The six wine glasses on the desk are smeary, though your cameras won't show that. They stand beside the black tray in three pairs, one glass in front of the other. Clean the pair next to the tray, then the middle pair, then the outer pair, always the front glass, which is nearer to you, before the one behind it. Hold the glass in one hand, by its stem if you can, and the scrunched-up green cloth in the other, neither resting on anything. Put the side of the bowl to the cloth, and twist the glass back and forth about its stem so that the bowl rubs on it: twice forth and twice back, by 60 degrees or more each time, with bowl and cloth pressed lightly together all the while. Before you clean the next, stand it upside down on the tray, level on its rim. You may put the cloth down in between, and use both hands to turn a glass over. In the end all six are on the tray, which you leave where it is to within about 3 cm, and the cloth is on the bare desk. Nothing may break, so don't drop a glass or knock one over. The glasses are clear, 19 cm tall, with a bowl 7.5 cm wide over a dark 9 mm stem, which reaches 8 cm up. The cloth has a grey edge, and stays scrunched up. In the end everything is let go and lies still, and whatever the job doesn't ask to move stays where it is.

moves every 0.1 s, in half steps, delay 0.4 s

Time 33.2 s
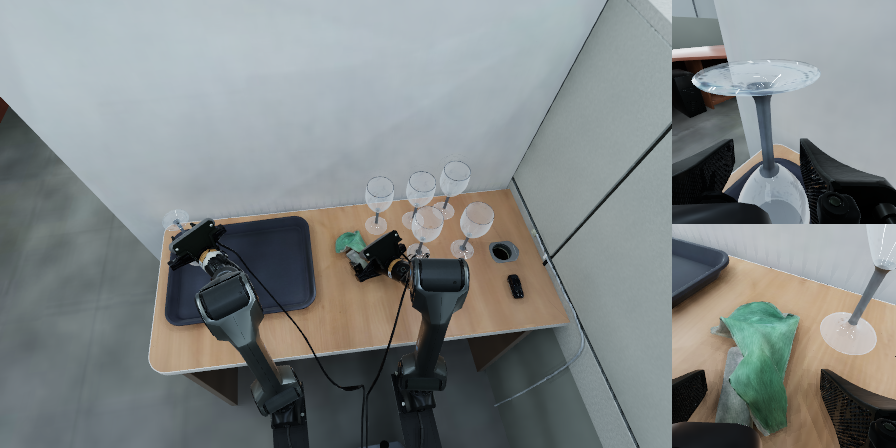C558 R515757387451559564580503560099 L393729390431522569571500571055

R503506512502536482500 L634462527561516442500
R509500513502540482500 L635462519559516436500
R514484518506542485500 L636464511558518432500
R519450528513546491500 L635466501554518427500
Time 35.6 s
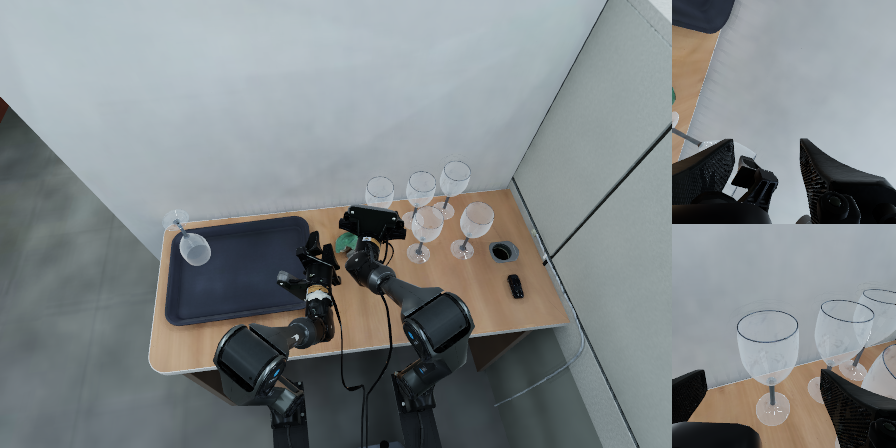C558 R521718399519536591598500479099 L486715376500508600450414507055

hold
hold
hold
R505508525
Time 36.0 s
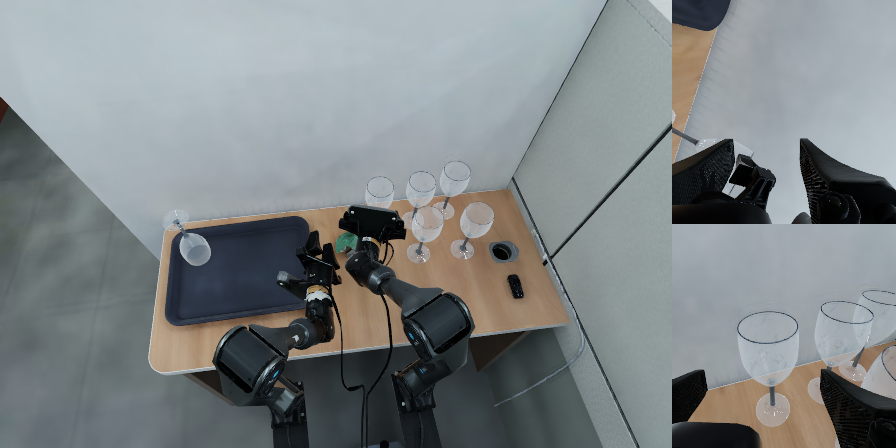C558 R521718399519536591598500479099 L486714376500506600449414505055

R511514549
R516526578
R516540594
R511542582
R509538563496496500500
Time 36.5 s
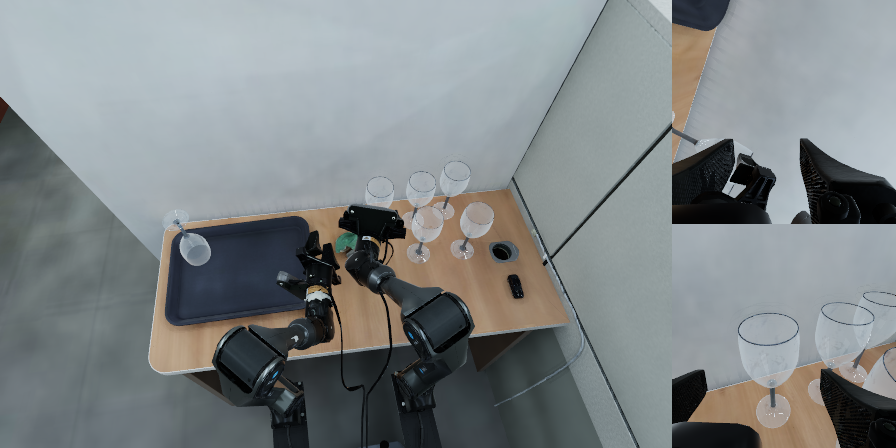C558 R521717400520535592598500479099 L486713375500506600449414505055

R504526535
R502518516
R499514506
R500514504
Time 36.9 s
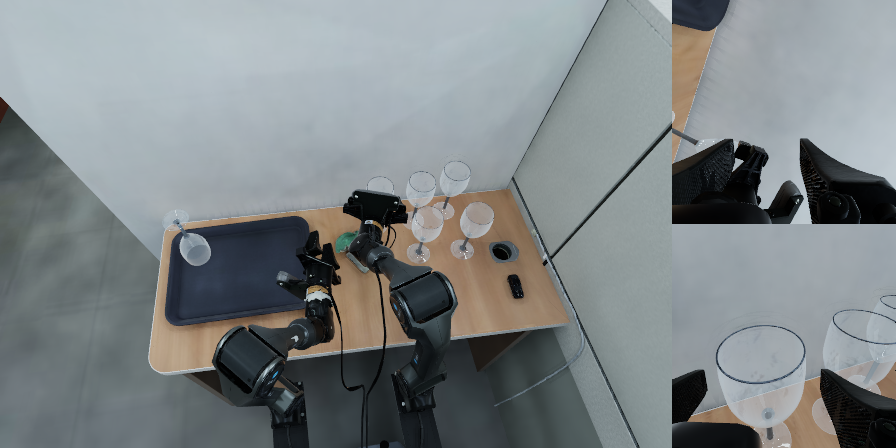C558 R524721414520534592598500478099 L486713375500506600449414505055

R500514504
R500516504
R500512502
R500508502
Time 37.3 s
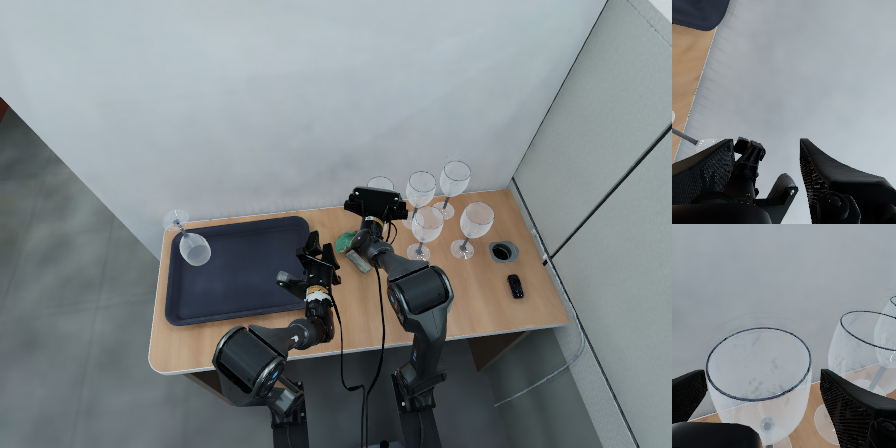C558 R525722416520534592598499479099 L486713375500506600449414505055

hold
hold
hold
hold
